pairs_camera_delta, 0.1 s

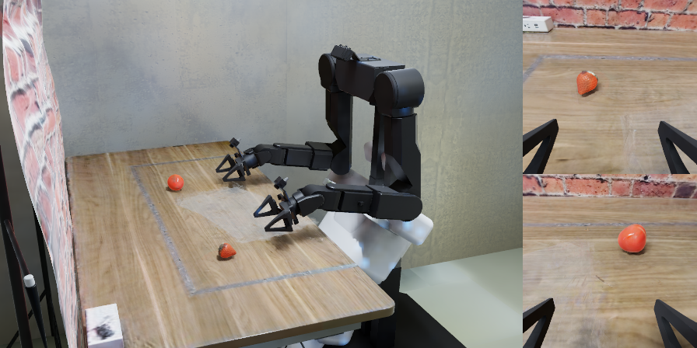R -143 1 2129, -88 45 -15, -31 -32 90, 99. L 4 138 1711, -89 42 -17, -32 -33 89, 99. Camera 792, 0 -94 -34

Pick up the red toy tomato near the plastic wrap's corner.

R: position x=-9 y=-4 z=+0 rotation rx=+0.6 ry=-1.8 rz=-1.8 grip=-9
